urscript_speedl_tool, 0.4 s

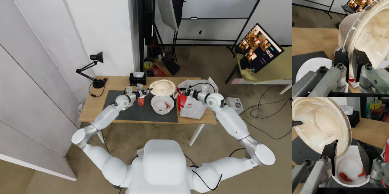R 265 770 706, -56 40 72, 82 21 53, 33. L 48 815 751, 75 23 62, 65 -43 -63, 10. Camera 1179, 0 78 63, 100 0 0

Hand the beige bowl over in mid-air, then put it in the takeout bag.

speedl(in_tool([0.008, 0.000, -0.001, 0.00, 0.00, 0.00]), a=5) # right
rq_move(174) # right
speedl(in_tool([0.009, 0.004, 0.006, 0.00, 0.00, 0.01]), a=5) # left
rq_move(240) # left
